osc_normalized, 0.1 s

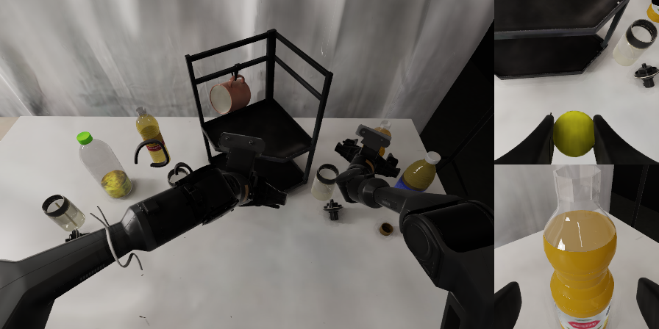R 529 -303 120, 80 -48 -37, -52 -85 -2, 90. L 322 18 237, 58 -24 -78, -31 -95 6, 32. Camera 2 1 717, 62 5 -79, 5 -100 -3

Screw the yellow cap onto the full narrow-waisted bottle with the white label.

[0.006, -0.006, -0.015, -0.004, 0.003, -0.008, -0.82, -0.002, -0.001, 0.000, 0.020, -0.012, -0.015, 0.43]
